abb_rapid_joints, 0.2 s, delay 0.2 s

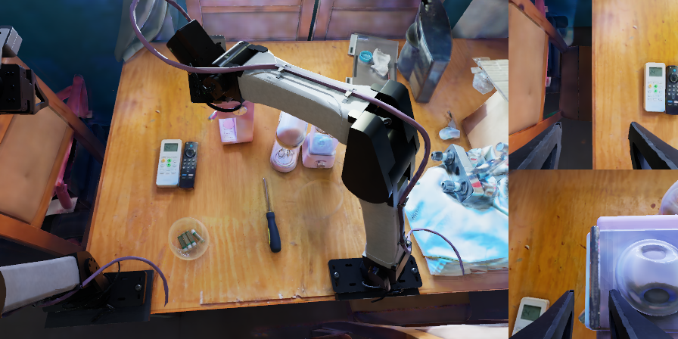R joints 47 118 105 -41 24 35, 409 44 202, 66 12 -74, 11 -99 -6, 25. L joints 14 75 90 -78 6 13, 279 350 315, 47 1 -88, 0 -100 -1, 48. Camera -78 -3 716, 46 -6 -89, -6 -100 4
T_ROB_R: MoveAbsJ [47.5,117.8,104.8,-41.1,24.1,34.8], vmax, fine, tool0;
T_ROB_R: g_MoveTo 24.6;
T_ROB_L: MoveAbsJ [13.7,74.9,90.2,-77.7,5.9,12.6], vmax, fine, tool0;
T_ROB_L: g_MoveTo 48.2;

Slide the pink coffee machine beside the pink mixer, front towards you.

T_ROB_R: MoveAbsJ [46.6,119.4,106.5,-39.2,24.2,34.7], vmax, fine, tool0;
T_ROB_R: g_MoveTo 24.0;
T_ROB_L: g_MoveTo 49.4;
